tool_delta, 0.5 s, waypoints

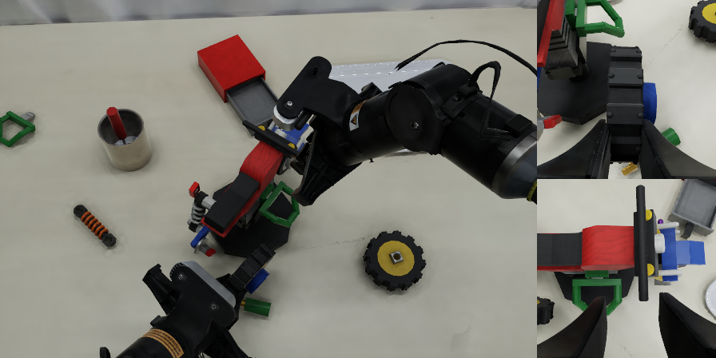R 70 534 323, -37 88 30, 54 -7 84, 34. L -26 645 182, 47 58 66, 74 14 -65, 21. Camera 737, 3 88 47, 100 -4 0

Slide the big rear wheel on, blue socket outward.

R496511506497499503499 L494486497501497479479
